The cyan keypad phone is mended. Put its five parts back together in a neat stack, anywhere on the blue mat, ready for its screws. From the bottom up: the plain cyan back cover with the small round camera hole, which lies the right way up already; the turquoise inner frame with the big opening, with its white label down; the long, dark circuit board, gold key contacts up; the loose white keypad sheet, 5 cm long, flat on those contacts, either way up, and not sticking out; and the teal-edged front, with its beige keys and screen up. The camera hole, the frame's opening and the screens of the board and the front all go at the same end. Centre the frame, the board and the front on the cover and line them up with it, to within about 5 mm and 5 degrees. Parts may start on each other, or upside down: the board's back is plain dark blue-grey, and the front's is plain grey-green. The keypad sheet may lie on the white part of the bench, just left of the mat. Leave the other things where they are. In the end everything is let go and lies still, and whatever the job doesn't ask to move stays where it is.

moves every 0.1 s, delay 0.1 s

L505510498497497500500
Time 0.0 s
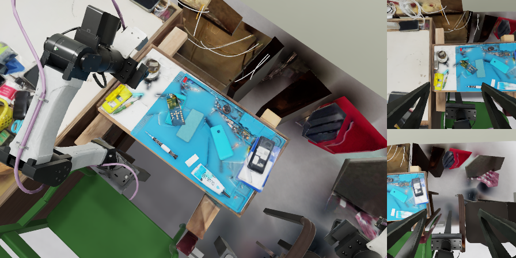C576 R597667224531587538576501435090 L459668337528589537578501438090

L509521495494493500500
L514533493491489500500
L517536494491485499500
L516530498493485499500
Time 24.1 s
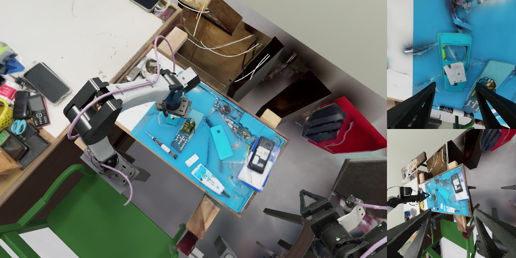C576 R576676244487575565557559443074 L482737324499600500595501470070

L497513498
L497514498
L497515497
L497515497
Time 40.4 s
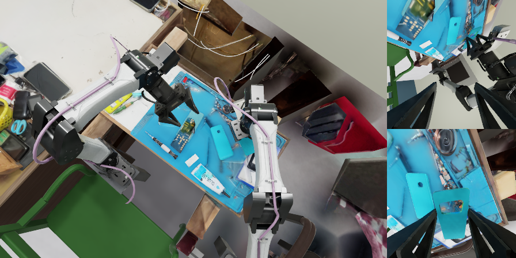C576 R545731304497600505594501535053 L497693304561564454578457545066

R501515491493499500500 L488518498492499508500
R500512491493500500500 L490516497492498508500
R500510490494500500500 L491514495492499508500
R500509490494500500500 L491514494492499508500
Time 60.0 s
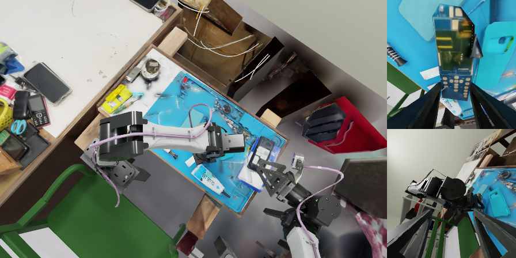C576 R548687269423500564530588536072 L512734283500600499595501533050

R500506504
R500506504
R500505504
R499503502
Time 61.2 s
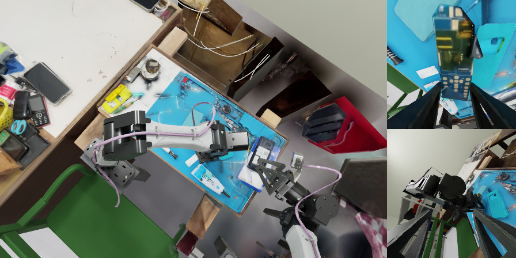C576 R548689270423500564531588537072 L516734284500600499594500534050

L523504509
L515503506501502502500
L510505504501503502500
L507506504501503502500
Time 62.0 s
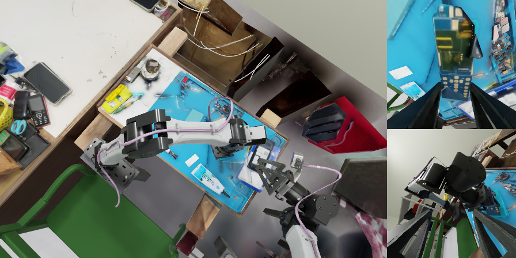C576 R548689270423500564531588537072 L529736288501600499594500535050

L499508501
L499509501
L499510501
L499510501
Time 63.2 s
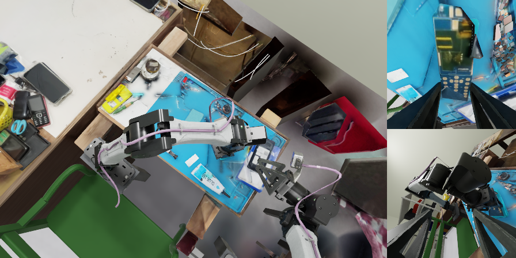C576 R548689270423500564531588536072 L529738288500600499594500534050

L498503500
hold
hold
hold
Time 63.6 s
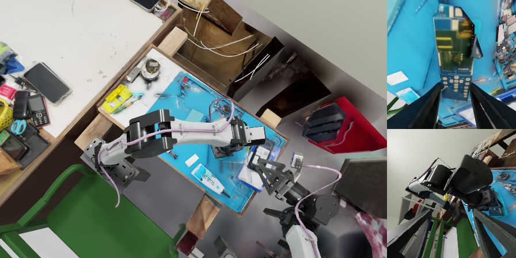C576 R548689270423500564531588536072 L528739289499600500594500533050

hold
L500500499500500500516
L500500499500500500516
L500500500500500500510
hold
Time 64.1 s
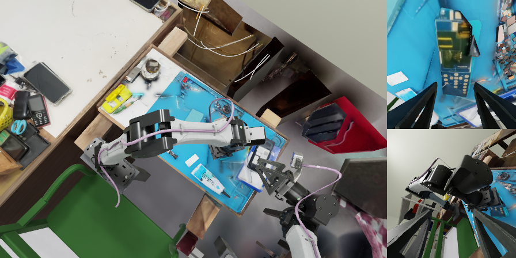C576 R548689270423500564531588536072 L528739289499600500594500533064

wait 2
L500493499
L500486499
L497479499500504500500
L495472498500507500500
L491472496500514498500
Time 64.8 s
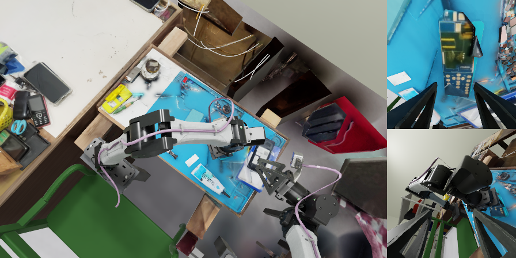C576 R548689270423500564531588536072 L527739288497600500595503532064

L488471495500520497500
L484474493500524496495
L482481491500526497495
L482487491500527497494
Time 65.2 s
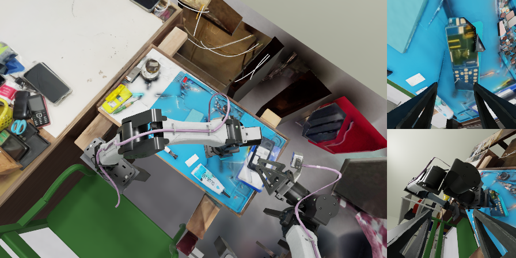C576 R548689270423500564531588536072 L522735287496600500599504515062

L485489492500528496494
L487489493500528495494
L489488493500528494495
L490488493500528494494
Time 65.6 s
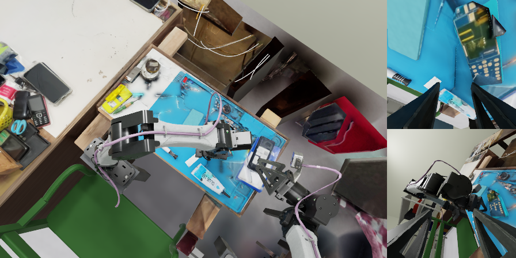C576 R548689270423500564531588536072 L514736285494600500599506489054

L490489493500529494495
L490490493500529494494
L489490493500528494500
L490490493500528494495
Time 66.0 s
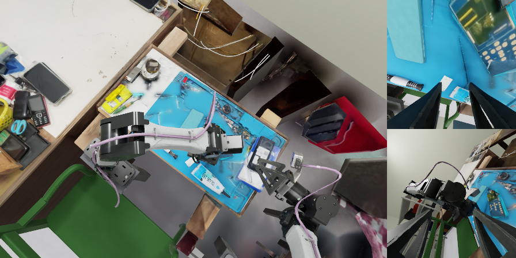C576 R548689270423500564531588536072 L507736282494600500593506463047

L492490493500527494500
L497490495500521494500
L498490496500518494500
L499491497500515494500
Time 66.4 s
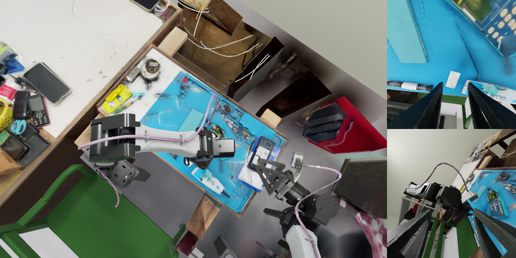C576 R548689270423500564531588536072 L502736280494600500582505442043

L498491496500514495500
L499490496500514495500
L500490496500513495495
L499490496500513494495
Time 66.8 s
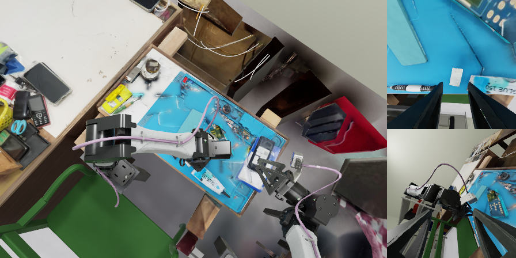C576 R548689270423500564531588536072 L500737279494600500573504432042

L500491497500511494500
L503490498500508495500
L506490499500504495500
L507490499500502495500
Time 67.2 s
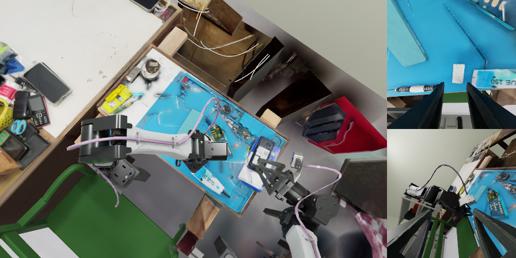C576 R548689270423500564531588536072 L497737279495600500566504425039

L507490499500501495500
L507490499500501495500
L507490499500501495500
L507491499500501495500
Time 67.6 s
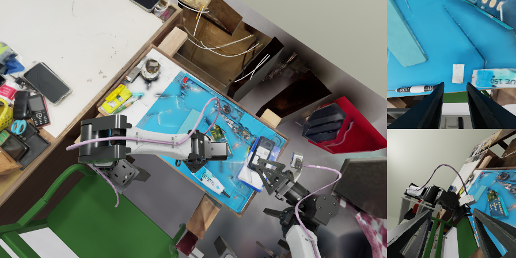C576 R548689270423500564531588536072 L498736278496600500566503425039

L505494499500501496500
L504497500
hold
hold
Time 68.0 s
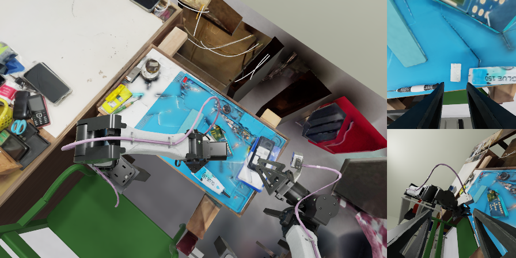C576 R548689270423500564531588536072 L499734278499600500565501424039

hold
L501508500
L502513499
L501518499
L499519499
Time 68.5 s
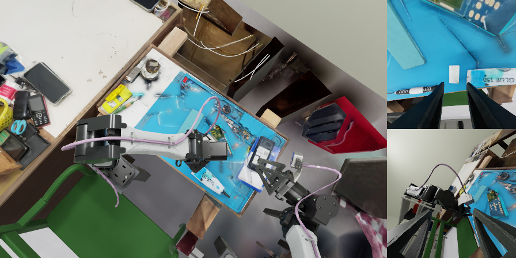C576 R548689270423500564531588536072 L500735278501600500565499424039

L497520499499500503500
L497519499499500503500
L496519499500500503500
L495519499499500504500
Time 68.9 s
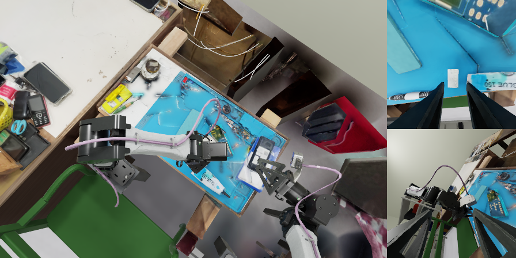C576 R548689270423500564531588536072 L501738278502600500565499424039

L495519499499500504500
L495517499499500504500
L495514499499500503500
L495512499499500503500
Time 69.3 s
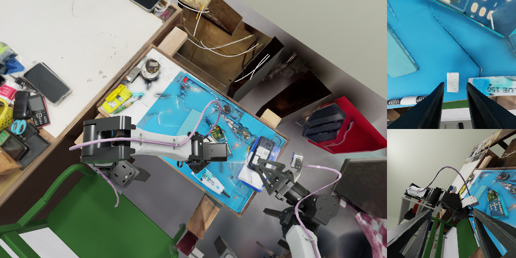C576 R548689270423500564531588536072 L501740278502600500565499424039

L494511499499500503500
L494510499499500504500
L493510499499500504500
L493510499499500504500
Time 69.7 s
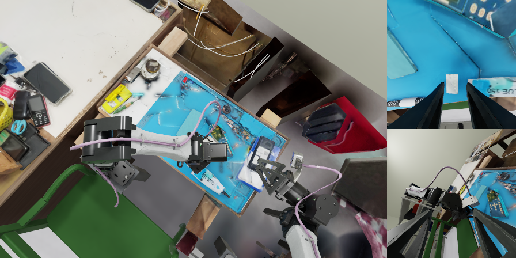C576 R548689270423500564531588536072 L501741278502600500565499424039

L494508499499500503500
L496505499
L498502499
hold
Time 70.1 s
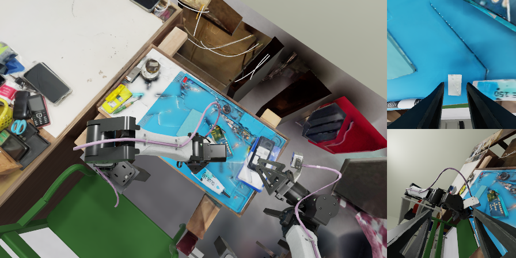C576 R548689270423500564531588536072 L500743278499600500564501423039

hold
hold
L499501500
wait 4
L500501500500500501495
L499501500500500501495
L499501500501500501494
L499501500501500501494
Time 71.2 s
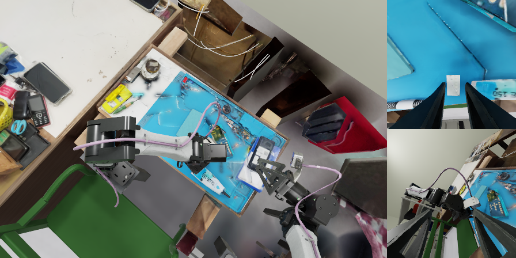C576 R548689270423500564531588536072 L500743278500600499564499423034

L499501501501500501494
L499501502501499501494
L499501502501499501494
L499501502501499501494
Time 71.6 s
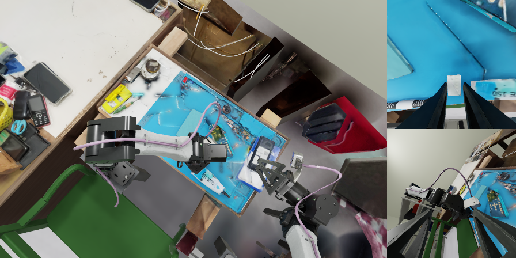C576 R548689270423500564531588536072 L500743278500600499564499423026

L499501501501500501494
L499501502501500501494
L499501502501500500494
L499501502501499500495
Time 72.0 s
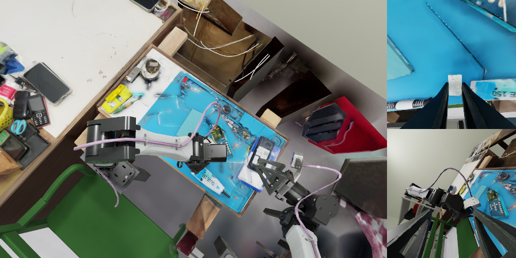C576 R548689270423500564531588536072 L500743278500600499564499423022

L499501501501500501495
L498501501501500501507
L498501502
L499501502
L499501502
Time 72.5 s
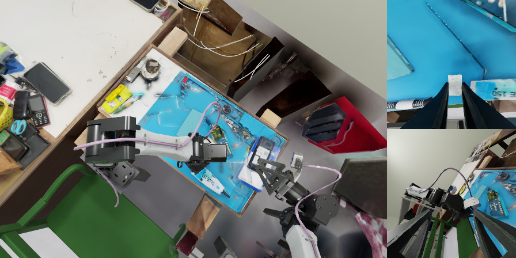C576 R548689270423500564531588536072 L500743278500600499564499423022

L499501501
L499501502
L499501502
L499501502
L499494501
L499488501
L501479502501496501500
L503471503501493500500
L511469505501486499500
L515470506501480497500
L517475506501475497500
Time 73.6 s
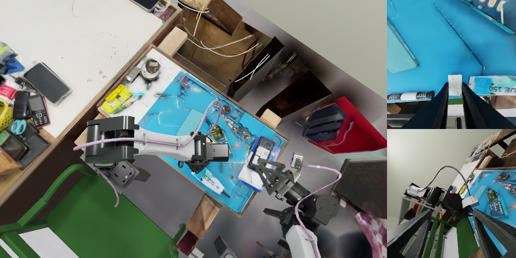C576 R548689270423500564531588536072 L500739278497600499568501427022

L516480507501472498500
L515485508501470499500
L515489509501470499500
L514492509501470500500
